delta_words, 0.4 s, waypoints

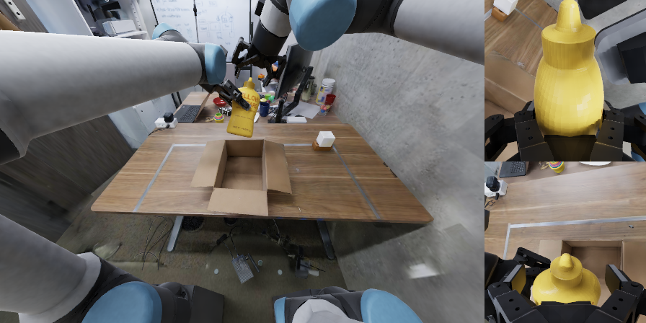R 26 156 513, -31 85 43, 95 32 4, 85. L 1 230 475, 76 61 -22, 23 -57 -79, 54. Camera 615, -1 72 69, 100 2 0

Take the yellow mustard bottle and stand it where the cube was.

R right 6 up 14 near 8 tipaway 0 open 1 L right 0 tipaway 0 close 40
